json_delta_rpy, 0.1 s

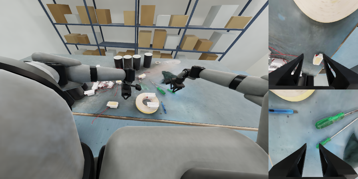R 511 -272 80, -2 10 -99, 100 7 -2, 36. L 441 129 86, -3 14 -99, -99 -13 1, 58. Base. Camera 64 61 547, 69 0 -72, 0 -100 1

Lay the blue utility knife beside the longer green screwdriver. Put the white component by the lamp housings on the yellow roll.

{"right": {"position": {"x": -3.8, "y": 3.2, "z": -0.3}, "rotation": {"roll": -0.5, "pitch": -0.1, "yaw": 3.2}, "grip": 0.42}, "left": {"position": {"x": 4.2, "y": 14.4, "z": -0.8}, "rotation": {"roll": 0.7, "pitch": 0.4, "yaw": 0.7}, "grip": 0.67}}
